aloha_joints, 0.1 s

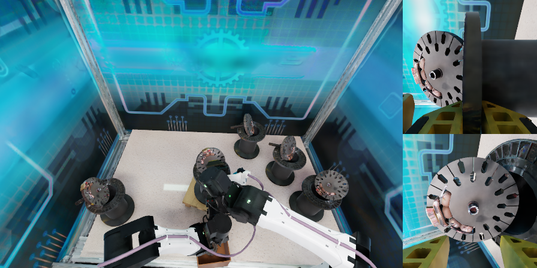R joints 60 91 87 -36 41 115, 309 10 306, 85 18 -49, -47 -17 -87, 41. L joints -68 102 48 54 -75 90, 292 6 226, 99 12 0, 0 -1 -100, 13. Camera -59 43 895, 68 3 -73, 5 -100 1
[-1.191, 1.779, 0.840, 0.943, -1.314, 1.568, 0.14, 1.045, 1.583, 1.516, -0.629, 0.717, 2.003, 0.44]

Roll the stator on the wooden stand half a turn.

[-1.192, 1.787, 0.839, 0.931, -1.324, 1.572, 0.00, 1.045, 1.583, 1.516, -0.629, 0.717, 1.999, 0.44]
